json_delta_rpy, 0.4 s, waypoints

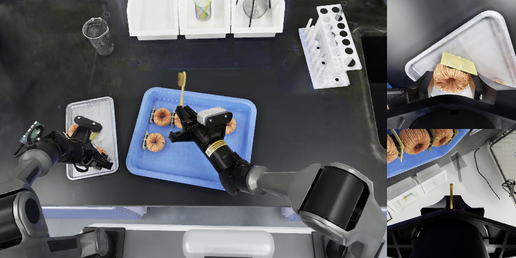R 328 83 144, 80 58 -16, -43 74 51, 4. L 243 345 24, 20 -8 -98, 38 92 1, 53. Camera 2 4 856, 36 7 -93, 2 -100 -7

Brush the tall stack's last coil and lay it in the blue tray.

{"right": {"grip": 0.00}, "left": {"position": {"x": -0.6, "y": -4.5, "z": 32.7}, "rotation": {"roll": -2.7, "pitch": 0.6, "yaw": 2.7}, "grip": 0.14}}
